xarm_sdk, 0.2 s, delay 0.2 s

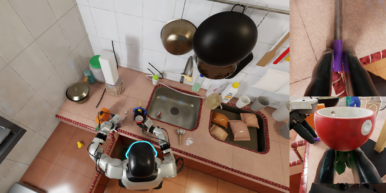R 342 16 75, 57 80 -18, 81 -59 -4, 17. L 341 185 15, 36 -30 -88, -65 -76 -1, 12. Camera -105 -2 1131, 54 -2 -84, -1 -100 2
right.set_servo_cartesian([342.2, 15.6, 75.3, -166.3, -79.3, 40.3])
right.set_gripper_position(196)
left.set_servo_cartesian([341.3, 184.8, 15.3, -179.6, -28.1, -40.4])
left.set_gripper_position(142)

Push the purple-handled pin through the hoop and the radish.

right.set_servo_cartesian([342.2, 15.7, 75.3, -166.5, -79.2, 40.5])
right.set_gripper_position(0)
left.set_servo_cartesian([342.3, 186.1, 38.8, -177.7, -29.0, -43.2])
left.set_gripper_position(0)
